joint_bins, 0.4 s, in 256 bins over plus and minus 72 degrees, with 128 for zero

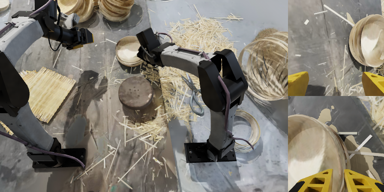R joints 33 122 84 -16 14 58, 467 -51 56, 62 12 -77, -35 -84 -42, 12. L joints -1 115 95 -45 30 -8, 475 218 133, 36 -50 -79, -9 -86 50, 62. Camera -17 -3 698, 37 -5 -93, -4 -100 3

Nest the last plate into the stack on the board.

128 123 132 122 128 127 69 128 128 128 128 128 128 168
